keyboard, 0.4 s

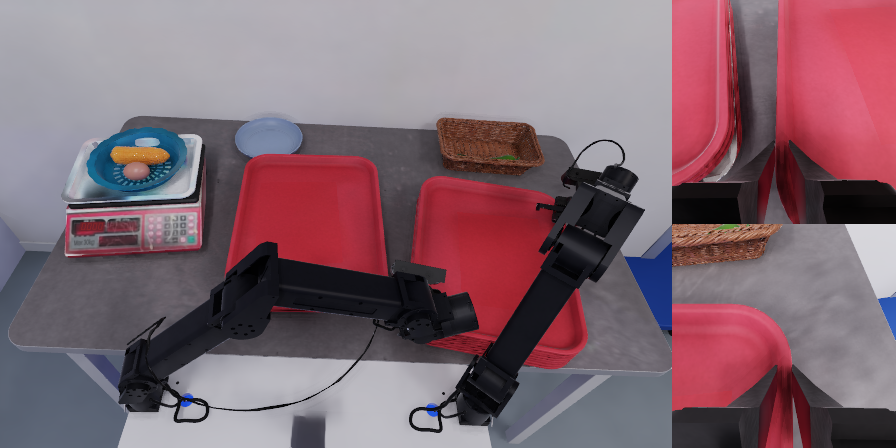R 574 753 695, 12 77 63, 98 0 -20, 13. L 189 752 465, 15 66 74, 98 -1 -19, 12. Camera 840, 3 76 65, 100 -4 0

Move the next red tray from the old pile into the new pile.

R> d1 s1 j1 z22 L> r2 s1 z23
